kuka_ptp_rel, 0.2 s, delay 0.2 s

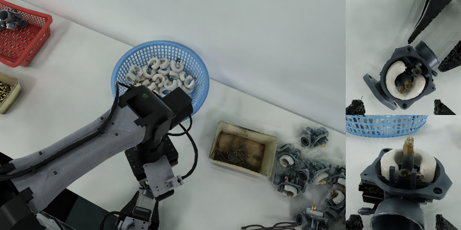R joints 85 119 36 46 68 36, 191 94 35, 96 20 -22, 20 -98 0, 53. L joints -21 101 82 -81 14 107, 249 93 122, -24 -16 -96, -78 62 9, 50. Camera 160 -5 770, 34 18 -92, 44 -90 -1

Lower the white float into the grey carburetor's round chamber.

R: PTP_REL {A1 2.17, A2 -2.93, A3 0.43, A4 -7.10, A5 1.36, A6 4.15}
R: GRIP(53.6)
L: PTP_REL {A1 -0.08, A2 -2.45, A3 1.22, A4 -0.26, A5 -0.40, A6 -0.21}
L: GRIP(48.9)
